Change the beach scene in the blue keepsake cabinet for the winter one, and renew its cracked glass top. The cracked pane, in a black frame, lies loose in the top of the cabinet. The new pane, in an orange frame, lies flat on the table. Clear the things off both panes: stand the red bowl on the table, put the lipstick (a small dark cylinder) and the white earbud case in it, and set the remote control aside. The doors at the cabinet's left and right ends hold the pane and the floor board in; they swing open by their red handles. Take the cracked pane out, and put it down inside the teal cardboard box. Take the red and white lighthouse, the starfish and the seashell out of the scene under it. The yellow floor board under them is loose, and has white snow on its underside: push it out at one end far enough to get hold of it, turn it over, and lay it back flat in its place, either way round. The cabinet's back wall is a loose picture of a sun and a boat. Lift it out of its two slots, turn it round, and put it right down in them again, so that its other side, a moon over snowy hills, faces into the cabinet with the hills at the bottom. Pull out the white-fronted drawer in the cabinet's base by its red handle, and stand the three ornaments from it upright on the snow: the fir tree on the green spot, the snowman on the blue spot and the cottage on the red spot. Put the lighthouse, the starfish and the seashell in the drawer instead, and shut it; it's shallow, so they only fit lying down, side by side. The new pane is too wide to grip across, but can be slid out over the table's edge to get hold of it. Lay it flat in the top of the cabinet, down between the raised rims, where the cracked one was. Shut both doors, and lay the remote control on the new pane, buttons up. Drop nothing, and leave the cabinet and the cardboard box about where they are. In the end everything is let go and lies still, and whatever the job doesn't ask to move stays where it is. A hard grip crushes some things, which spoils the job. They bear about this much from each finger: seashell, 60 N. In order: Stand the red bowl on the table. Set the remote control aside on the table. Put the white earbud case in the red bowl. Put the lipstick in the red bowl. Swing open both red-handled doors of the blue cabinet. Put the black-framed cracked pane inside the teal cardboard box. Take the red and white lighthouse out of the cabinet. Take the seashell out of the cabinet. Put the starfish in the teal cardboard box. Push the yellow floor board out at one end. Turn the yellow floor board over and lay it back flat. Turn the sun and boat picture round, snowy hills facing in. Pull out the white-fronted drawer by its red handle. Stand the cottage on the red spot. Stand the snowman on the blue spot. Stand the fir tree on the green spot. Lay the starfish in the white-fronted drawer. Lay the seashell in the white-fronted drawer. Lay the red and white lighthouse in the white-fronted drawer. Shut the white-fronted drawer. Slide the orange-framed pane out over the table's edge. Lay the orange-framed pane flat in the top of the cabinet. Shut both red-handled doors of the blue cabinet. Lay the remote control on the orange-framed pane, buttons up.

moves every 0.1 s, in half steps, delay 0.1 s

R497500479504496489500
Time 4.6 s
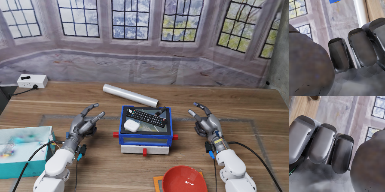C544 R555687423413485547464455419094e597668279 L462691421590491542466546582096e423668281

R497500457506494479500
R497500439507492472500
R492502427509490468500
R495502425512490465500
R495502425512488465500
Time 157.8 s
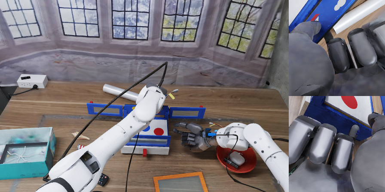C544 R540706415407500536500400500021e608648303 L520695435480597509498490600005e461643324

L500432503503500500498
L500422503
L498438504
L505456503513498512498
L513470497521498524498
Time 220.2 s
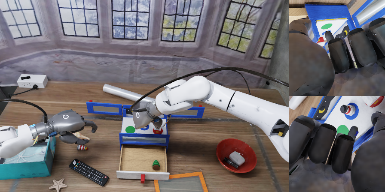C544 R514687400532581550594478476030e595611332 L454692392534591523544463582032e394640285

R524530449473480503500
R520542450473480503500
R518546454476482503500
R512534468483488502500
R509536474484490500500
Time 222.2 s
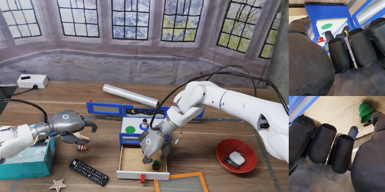C544 R519709379518596524597479512030e587610335 L454692392534591523544463582032e394640285

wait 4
R501514501500504500500
R500528503501508501500
R501536499500508500500
R502534496499506501500
R500526497
R500522497500502500500
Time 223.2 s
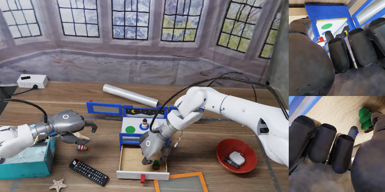C544 R519714380518595523598480507030e587613334 L454692392534591523544463582032e394640285

R500514497
R499514496
R497516497
R497518497
R497518497
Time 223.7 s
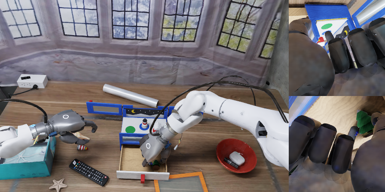C544 R519718380519595524598480506030e587615334 L454692392534591523544463582032e394640285

R499512499
R500506497497500500495
R499502499499500501495
R499502499500500500489
R500502497500500500489
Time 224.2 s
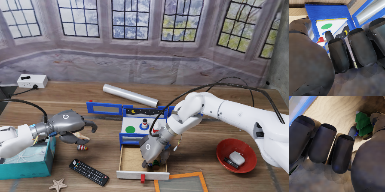C544 R519720381518596523598480506023e586616334 L454692392534591523544463582032e394640285

R500502497500500500490
R500502497500500500495
R500502497500500500495
R500502497500500500495
R499500499500500500505e497492503
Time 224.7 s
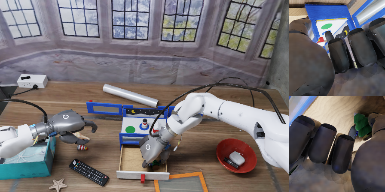C544 R519720380518596523598480505023e586616334 L454692392534591523544463582032e394640285

R499500499e497492503
hold
hold
hold
R494496500500512503500
R487492501499526508500
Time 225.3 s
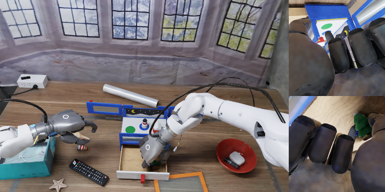C544 R518720380519596522598480502023e588616333 L454692392534591523544463582032e394640285

R481490503501532513500
R477490504501534513500
R474494501503536513500
R474496501505536514500
R475498496503536513500
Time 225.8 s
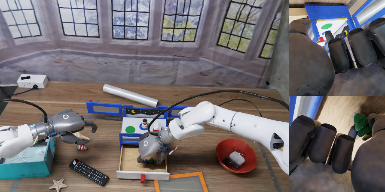C544 R514718381516597519596489474023e598620328 L454692392534591523544463582032e394640285

R472498495503536513500
R472498495505534514500
R473498494503534513500
R473498494503536513500
R472498495503536513500
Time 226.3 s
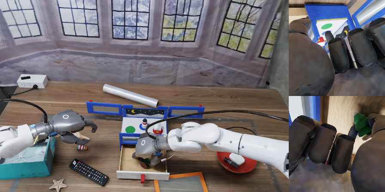C544 R509719382512597519583500445023e606627320 L454692392534591523544463582032e394640285

R476498494502536511500
R476498494501536510500
R478498496501538507500
R476498497500538506500e477548486
R473498494496538504500
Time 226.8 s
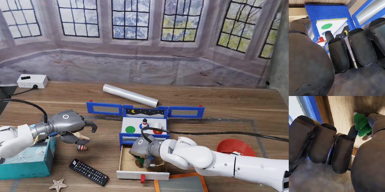C544 R504719382512598518560507420022e605636315 L454692392534591523544463582032e394640285

R478500496494538502500
R479498497496536501500
R480498499497538500500
R480498499497538500500
R482502497494538500500
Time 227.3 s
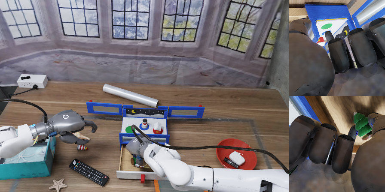C544 R500718382517598510530505405022e593646316 L454692392534591523544463582032e394640285

R486506499494538500500
R487506501497538500500
R494512500496536498500
R497516500494532500500
R503510503497518500519
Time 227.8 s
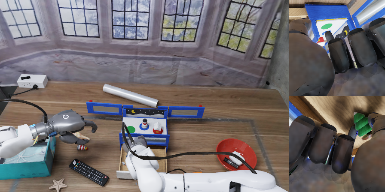C544 R497719382519598500497501400022e577651318 L454692392534591523544463582032e394640285

R504502504500506500519
R504502502501502499509
hold
hold
hold
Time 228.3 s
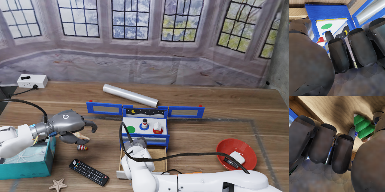C544 R497720382519598499492501400035e574652318 L454692392534591523544463582032e394640285

hold
R500500503500498516500
R500500503500496530500
R507502499501498537500e571548432
R503500497502498538500e566546423
R503504495499498538500
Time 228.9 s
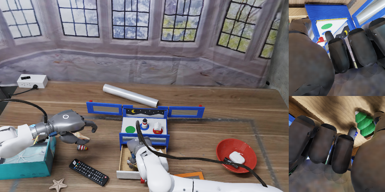C544 R496720383500600501495501400035e584657310 L454692392534591523544463582032e394640285

R506502498499498538500
R507500502500498540500
R510502502501498537500
R511502504501498537500
R511504504501498537500
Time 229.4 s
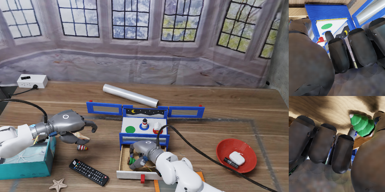C544 R495720382465594500499499400035e596663294 L454692392534591523544463582032e394640285

R514508504501498534500
R514510504502498533500
R514508504500500518495
R513510502498502504495
R504502502500500500489
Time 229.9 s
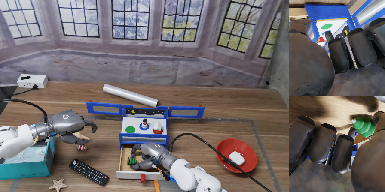C544 R496721382443582499501500400034e601664286 L454692392534591523544463582032e394640285

R501500501500500500489
R501500501500500500489
R501500501500500500490
R501500501500500500490
R500500500500500500495
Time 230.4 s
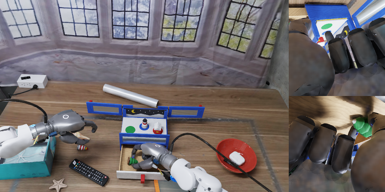C544 R497721382442582499502500400022e601664286 L454692392534591523544463582032e394640285

R500500500500500500495
R500500500500500500495
R500500500500500500505
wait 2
R500478500
R500454500
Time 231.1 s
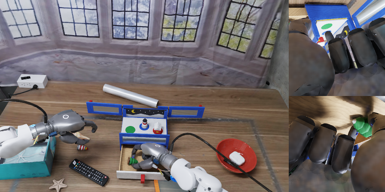C544 R497721382443582499502500400022e602663287 L454692392534591523544463582032e394640285

R500420506506496495500
R501400510511490488500
R502398520515484481500
R501408526518480476500
R501426528519478473500
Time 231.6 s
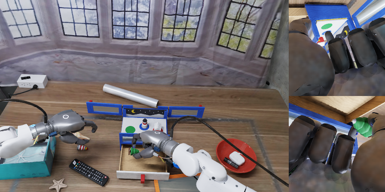C544 R498703384452588500510505401022e606657292 L454692392534591523544463582032e394640285

R501434528517476474500
R501446528517476474500
R502454533519478473500
R501466534517478471500
R499472535516478473500
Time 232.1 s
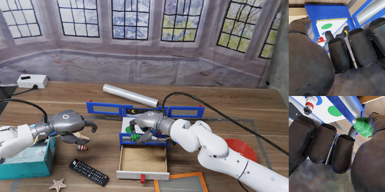C544 R499690391474596506532514406022e607647305 L454692392534591523544463582032e394640285

R496478535514478471500
R498486537516480470500
R495492537516480473500
R495498534514478471500
R496504535514480471500
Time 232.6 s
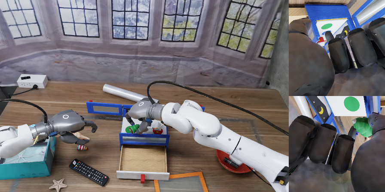C544 R498686400497599517553515416022e602638317 L454692392534591523544463582032e394640285

R495504537516480470500
R494510532515480468500
R492512531513480470500
R492514531514480471500
R492514531516480470500
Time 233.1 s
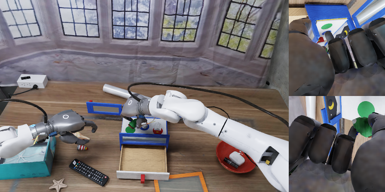C544 R497688408519593531570509429022e593631326 L454692392534591523544463582032e394640285

R490514528516480470500
R489514526516480470500
R489512523516480470500
R489512521516480473500
R488510519516480473500
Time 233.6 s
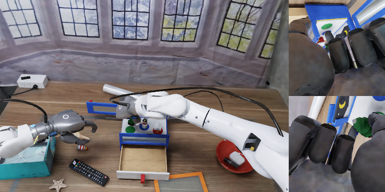C544 R494692415536579551584497445022e582625332 L454692392534591523544463582032e394640285

R489510518516480470500
R490522509511486479500
R496532504505494490500
R501538501
R499534499500498497500
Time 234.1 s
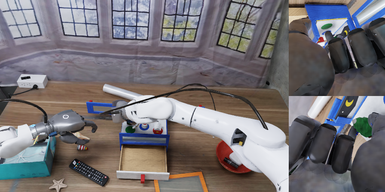C544 R493696418541568560587489453022e575623334 L454692392534591523544463582032e394640285

R497526497
R499516499
R499514499
R499514499
R499518496
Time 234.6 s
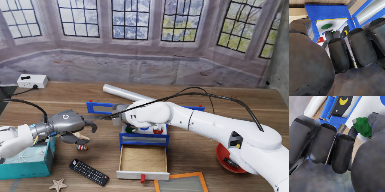C544 R493700419542568561588488453022e574624334 L454692392534591523544463582032e394640285

R497518497
R497518497
R497512497500498500518
R500506497501498499518
R500502497501500499508
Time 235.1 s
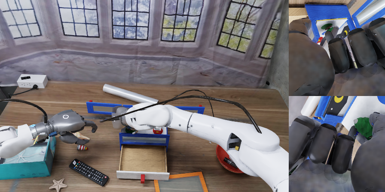C544 R492703418541567561588488454033e573626334 L454692392534591523544463582032e394640285

hold
R500504497
hold
hold
hold
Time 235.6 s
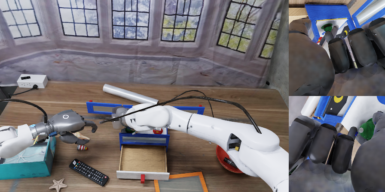C544 R492704418542567561588488453033e574626334 L454692392534591523544463582032e393640284

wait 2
R500476500 L495508494497488503500
R500452500 L490518485494476505500
R511434509497502508500 L485532468491470508500
R523432517493504517500 L484540461488468508500
R550454520489510526500 L483542456485468508512
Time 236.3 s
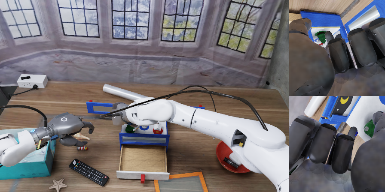C544 R494696417540570559588490453033e578623334 L451695391527593525529467590032e390638274

R561474518485512532500 L483540456484468506512
R573490513485512532500 L481536455484468506513
R575496506485512532500 L481532455487470506509e504514441
R549498502490508522500 L491522468491482505500e510524457
R550500499492508518500 L490518471492480499510
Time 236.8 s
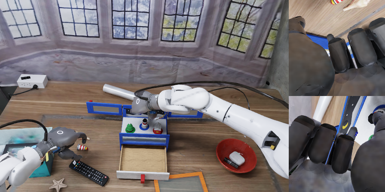C544 R511692421524586546583507444033e596622328 L445704382514597519504480598049e388636259

R554498492489508526500 L478518472490474501509
R561500499492508521500 L485518471491480502500
R562502498493508519500 L485518468491480502508
R560502489490508525500 L476518467491476502508
R566504493490510522500 L479518468491478502500
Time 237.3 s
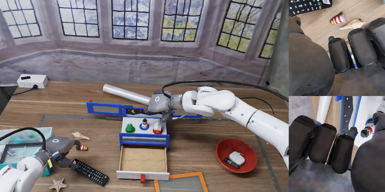C544 R522691419509592538578518439033e606623322 L439707376508599515485486598063e389639253

R567504491492510521500 L478518466490478501500
R569502487492510524500 L472516463489476502500
R569506490493510522500 L474516464491478502500
R567506488492510521500 L472516463491478502500
R569504484490510525500 L466518458490476504500
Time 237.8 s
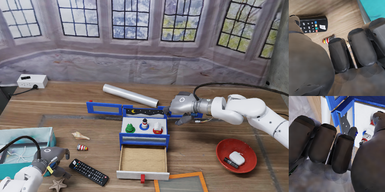C544 R538692416492595531568528432033e616624313 L432712368503600508466494594064e390640247

R569502487492512521500 L468516461491478502500
R566504487490512519500 L478514469493484501500
R553500485493508519500 L483512475493488501500
R550502490495508515500 L487508479496490501500
R543502491495506512500 L491506484497492500500
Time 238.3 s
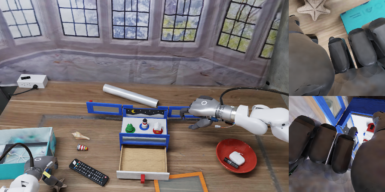C544 R553692412476594526556535425033e621624307 L424715361500600502451498587064e391641244

R527500495495504510500 L494506487
R524498497497504508500 L498504494
R521496497498504507500
R521498497497504505500
R517498498497504505500
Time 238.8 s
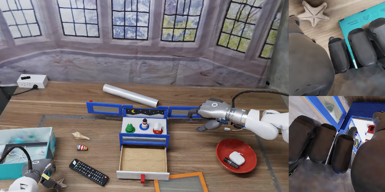C544 R559692410469592523550536421033e622625305 L423716359500600500449500586064e391641243

R514498498498504507500e500510494
R516498497498502507500
R516498497498502504500
R508498501
R503496500
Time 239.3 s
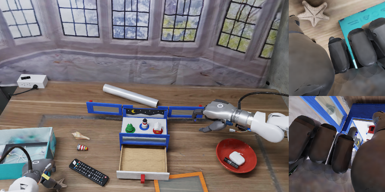C544 R562692409466591522547537420033e622626304 L423716359500600500449500586064e392641243

hold
hold
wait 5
L500512500
L500526500
L503536497
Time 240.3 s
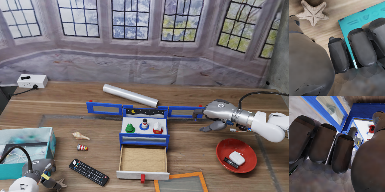C544 R563692410466591523547537420033e623625303 L423717359500600501449499586064e392641243

L503534497
L501526499
L501520499
L501512499
L501512499
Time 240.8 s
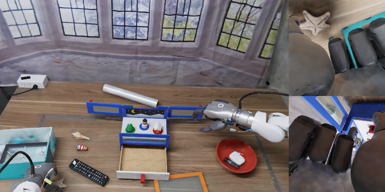C544 R563692410466591523547537420033e623625303 L423723359500600501449500586064e393644243

L500514500
L501518499
L501518499
L501512499
L501506499499502501495
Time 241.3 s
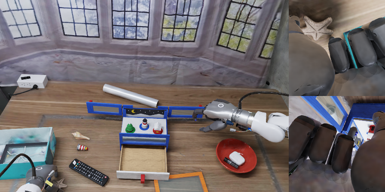C544 R563692410466591523547537420033e623625303 L423726359500600501449500586064e394645243

L501502499499502501495
L501500499500502500493
L501500499500500500493
L499502499499500501493
L499502499500500500493
